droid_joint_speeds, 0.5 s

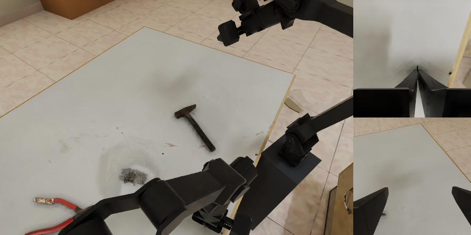R joints -1 70 74 -44 1 -1, 356 -320 282, 77 -3 -64, -2 -100 2, 86. L joints -86 95 51 -48 0 -22, 17 58 14, 0 3 -100, -90 -44 -1, 0. Camera -69 223 625, 53 -40 -75, -61 -79 0

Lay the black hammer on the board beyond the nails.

[0.00, 0.00, 0.00, 0.00, 0.00, 0.00, 0.00, 0.00, 0.00, -0.01, 0.01, 0.00, -0.01, 0.88]
